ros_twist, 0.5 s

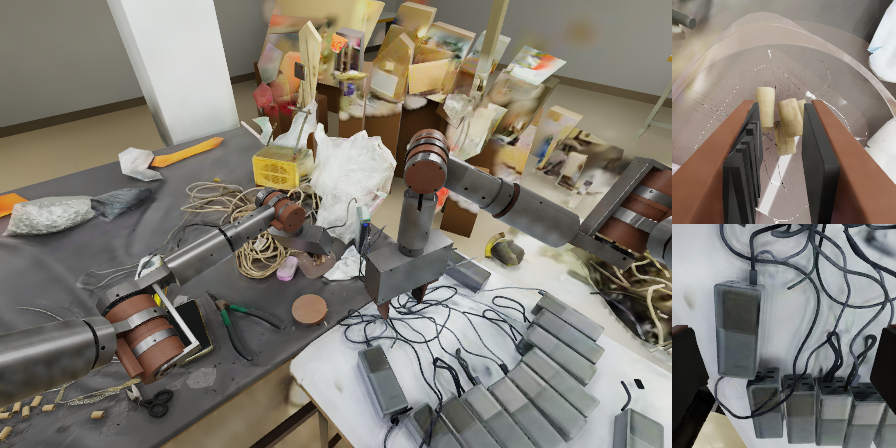R 520 -125 178, 0 0 -100, 44 -90 0, 72. L 792 53 42, 33 -30 -90, -42 -90 14, 17. Base. Camera 152 0 691, 76 -1 -65, -2 -100 -1

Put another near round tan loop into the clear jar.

right_twist: {linear: {x: 0.000, y: 0.000, z: 0.000}, angular: {x: 0.00, y: 0.00, z: 0.00}}
right_gripper: {position: 0.072}
left_twist: {linear: {x: -0.007, y: -0.001, z: 0.026}, angular: {x: 0.00, y: 0.00, z: -0.01}}
left_gripper: {position: 0.016}
cmd_vel: {linear: {x: 0.000, y: 0.000}, angular: {z: 0.000}}
